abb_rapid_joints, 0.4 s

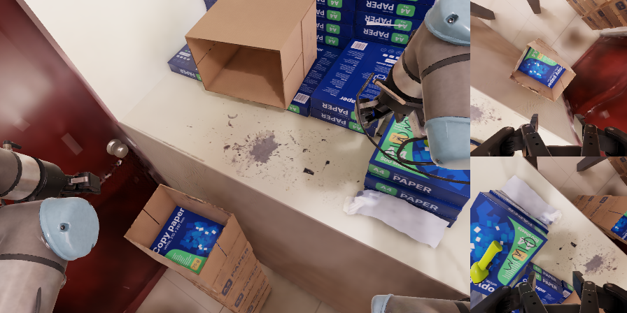R joints 72 -121 121 -110 -83 -11, 390 -260 317, 36 2 -93, 10 99 5, 58. L joints 80 -114 118 -116 -88 -2, 428 378 316, 37 -2 -93, 11 99 3, 57. Camera 3 -3 846, 60 6 -80, -19 -96 -22
T_ROB_R: MoveAbsJ [71.8,-120.9,120.9,-109.6,-83.0,-10.8], vmax, fine, tool0;
T_ROB_R: g_MoveTo 57.5;
T_ROB_L: MoveAbsJ [80.3,-114.1,118.2,-116.0,-87.6,-2.2], vmax, fine, tool0;
T_ROB_L: g_MoveTo 56.6;

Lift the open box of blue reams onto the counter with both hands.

T_ROB_R: MoveAbsJ [77.9,-118.1,122.6,-113.1,-85.6,-3.5], vmax, fine, tool0;
T_ROB_R: g_MoveTo 57.2;
T_ROB_L: MoveAbsJ [82.1,-110.5,119.1,-119.2,-89.1,1.1], vmax, fine, tool0;
